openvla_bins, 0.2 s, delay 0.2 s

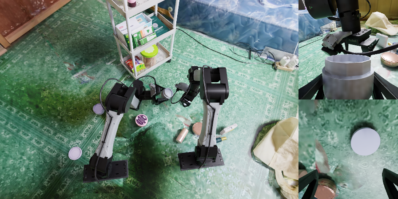R 248 4 1097, -3 53 85, 60 -67 44, 98. L 100 -31 1044, 99 -5 12, 10 92 -38, 64. Camera 1070, -2 -47 -88

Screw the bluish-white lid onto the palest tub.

127 125 131 130 129 129 254 128 128 128 128 128 128 62
